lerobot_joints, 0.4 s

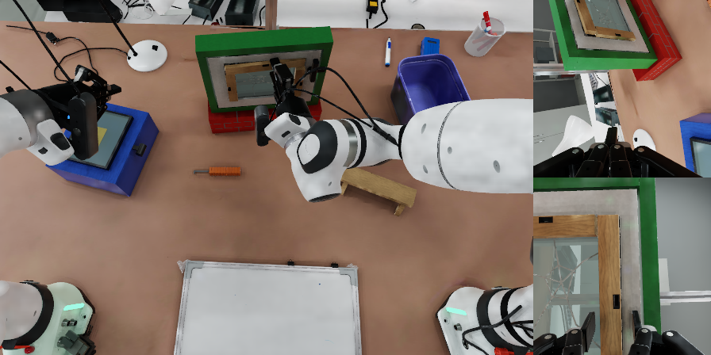R joints 63 24 -11 -118 -136 123 69, 553 -15 280, 95 31 1, 0 0 100, 44. L joints -34 -30 21 -150 139 184 -35, 438 330 344, 73 -37 -57, -51 25 -82, 0. Camera 0 2 927, 38 0 -93, 1 -100 1
{"right_j1.pos": 63.4, "right_j2.pos": 24.3, "right_j3.pos": -11.1, "right_j4.pos": -118.3, "right_j5.pos": -136.1, "right_j6.pos": 122.7, "right_j7.pos": 69.0, "right_grip.pos": 50, "left_j1.pos": -34.3, "left_j2.pos": -30.0, "left_j3.pos": 20.7, "left_j4.pos": -150.1, "left_j5.pos": 139.5, "left_j6.pos": 183.9, "left_j7.pos": -34.7, "left_grip.pos": 1}

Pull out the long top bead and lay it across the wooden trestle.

{"right_j1.pos": 63.5, "right_j2.pos": 24.5, "right_j3.pos": -11.5, "right_j4.pos": -117.8, "right_j5.pos": -136.3, "right_j6.pos": 124.0, "right_j7.pos": 68.7, "right_grip.pos": 50, "left_j1.pos": -34.3, "left_j2.pos": -30.0, "left_j3.pos": 20.7, "left_j4.pos": -150.1, "left_j5.pos": 139.5, "left_j6.pos": 183.9, "left_j7.pos": -34.7, "left_grip.pos": 0}
